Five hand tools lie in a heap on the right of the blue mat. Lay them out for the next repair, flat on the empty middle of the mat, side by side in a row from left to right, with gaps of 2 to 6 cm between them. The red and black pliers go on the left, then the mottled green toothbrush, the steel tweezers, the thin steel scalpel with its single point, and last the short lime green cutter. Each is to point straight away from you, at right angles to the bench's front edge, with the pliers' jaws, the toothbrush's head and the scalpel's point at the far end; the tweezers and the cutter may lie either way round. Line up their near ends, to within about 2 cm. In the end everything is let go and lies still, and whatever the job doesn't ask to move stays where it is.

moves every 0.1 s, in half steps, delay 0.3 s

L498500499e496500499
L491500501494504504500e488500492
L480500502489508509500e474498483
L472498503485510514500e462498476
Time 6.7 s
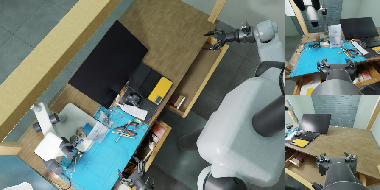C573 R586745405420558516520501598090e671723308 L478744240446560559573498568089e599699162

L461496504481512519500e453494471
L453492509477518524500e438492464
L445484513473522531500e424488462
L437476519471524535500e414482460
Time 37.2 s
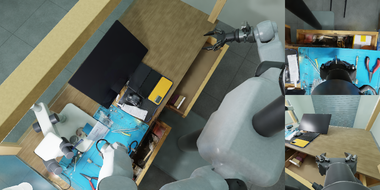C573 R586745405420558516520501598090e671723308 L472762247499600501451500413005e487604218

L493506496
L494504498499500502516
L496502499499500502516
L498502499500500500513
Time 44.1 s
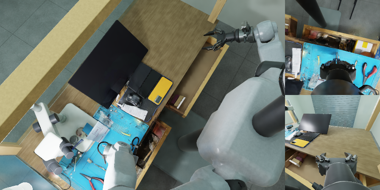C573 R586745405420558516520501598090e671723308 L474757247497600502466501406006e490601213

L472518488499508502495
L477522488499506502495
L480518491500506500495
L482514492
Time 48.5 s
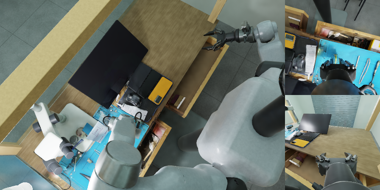C573 R586745405420558516520501598090e671723308 L479763273500600500471500404027e485607236

L497504503502498501473
L496502501500500500483
L497502501500500500489
L497502503500500500489
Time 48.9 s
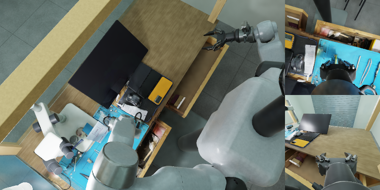C573 R586745405420558516520501598090e671723308 L479764273500600500471500404014e484609235

L497502503500500500489
L497494501
L497484501
L497460501
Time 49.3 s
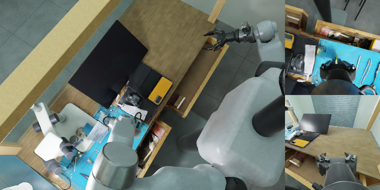C573 R586745405420558516520501598090e671723308 L479764273500600500471500404011e484609235

L500442500
L497462501
L500488500
hold
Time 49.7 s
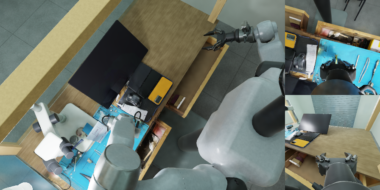C573 R586745405420558516520501598090e671723308 L479759273500600500471500404011e486606234

hold
hold
hold
L497500472499512497490
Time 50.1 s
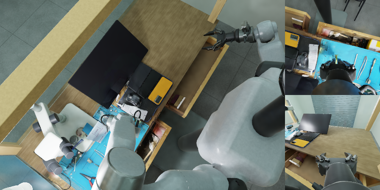C573 R586745405420558516520501598090e671723308 L479756274500600500471500404011e488603231

L494502443497526495490
L493504434497526495490
L495506446499522497490
L498506457499518497490
L499514472499512497490
L499518485499506497490
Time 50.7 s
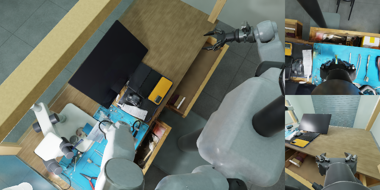C573 R586745405420558516520501598090e671723308 L477757264502600498456500410011e488603226

L499520489499504497490
L496518492
L496514492500502500490
L496512494500504500490
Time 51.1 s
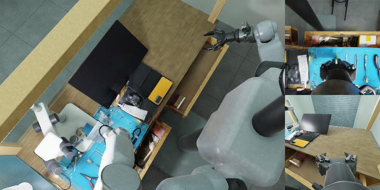C573 R586745405420558516520501598090e671723308 L477759259504600497448500414011e487604224

L495512496
L497512497
L497510495500502500490
L497506497
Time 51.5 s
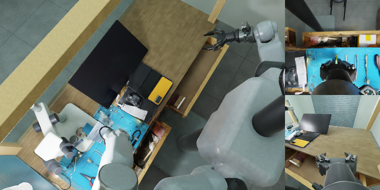C573 R586745405420558516520501598090e671723308 L477762257505600497446500416011e485606224

L496504499500500500514
L497502501502500501512
L497502501502500501509
hold
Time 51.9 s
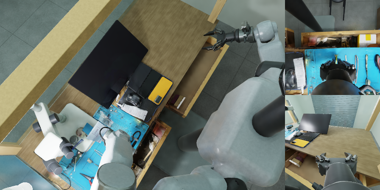C573 R586745405420558516520501598090e671723308 L477764256505600497445500416012e485607224

hold
hold
L497454497
L496408494
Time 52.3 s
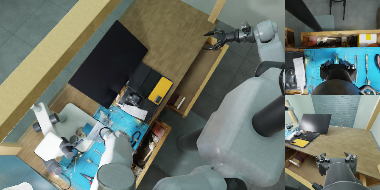C573 R586745405420558516520501598090e671723308 L477764256505600497445500416021e486606223

L484386486502500501528
L480390472500500500528
L486436480499500502519
L493480496501500503505e517482499
L505500497e503494510
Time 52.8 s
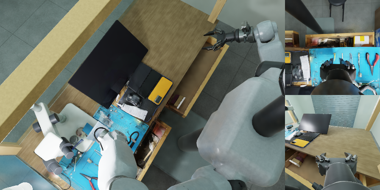C573 R586745405420558516520501598090e671723308 L475744253506600497445500416045e494595217

hold
hold
hold
hold
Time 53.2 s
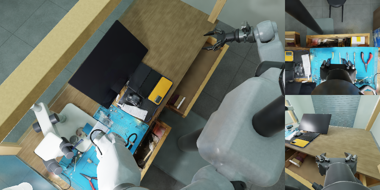C573 R586745405420558516520501598090e671723308 L474741252505600497445500416049e499591214

hold
hold
hold
hold
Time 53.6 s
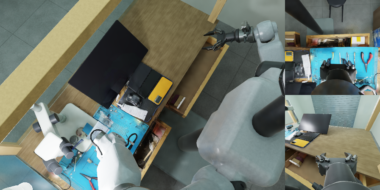C573 R586745405420558516520501598090e671723308 L474741252505600497445500416049e499591214

hold
hold
hold
hold
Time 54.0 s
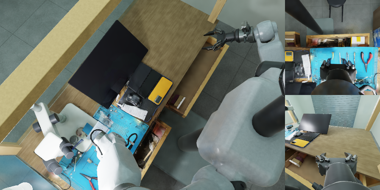C573 R586745405420558516520501598090e671723308 L474741252505600497445500416049e499591214

hold
hold
hold
hold
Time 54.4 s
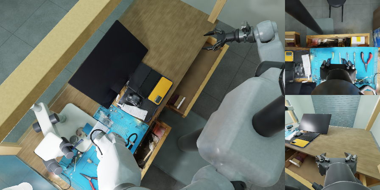C573 R586745405420558516520501598090e671723308 L474741252505600497445500416049e499591214

done
